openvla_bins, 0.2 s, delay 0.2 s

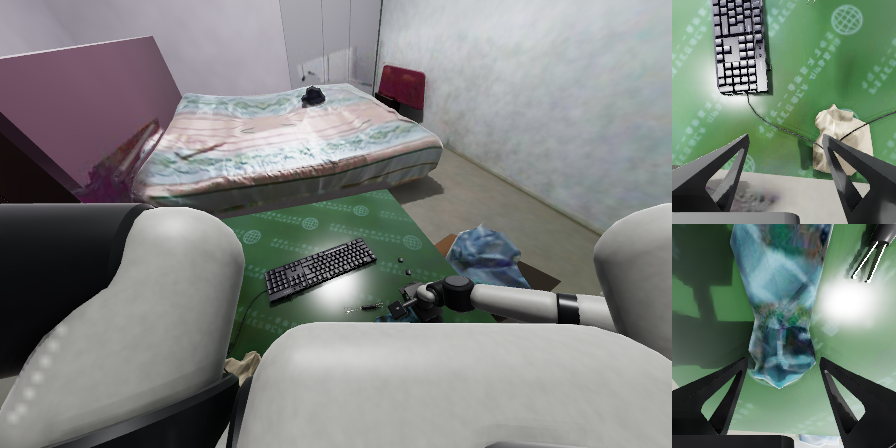R 261 289 658, 2 72 70, -35 -65 68, 88. L -295 225 543, 42 52 74, 35 66 -66, 89. Base. Camera 695, -1 -71 -71

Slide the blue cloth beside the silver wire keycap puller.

128 127 129 128 128 128 255 128 128 128 128 128 128 255 128 128 128
